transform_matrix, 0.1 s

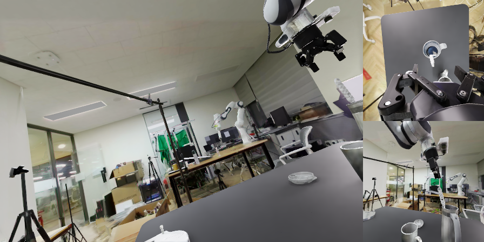R 526 -214 388, 14 -26 -95, -99 -4 -14, 88. Camera 15 395 268, 98 -3 20, 4 -94 -33
matrix: 0.001 -0.990 0.142 0.526 -0.964 -0.038 -0.262 -0.214 0.265 -0.137 -0.954 0.388; gripper: 0.088

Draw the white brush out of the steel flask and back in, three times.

matrix: 0.013 -0.991 0.131 0.521 -0.970 -0.044 -0.240 -0.208 0.244 -0.124 -0.962 0.388
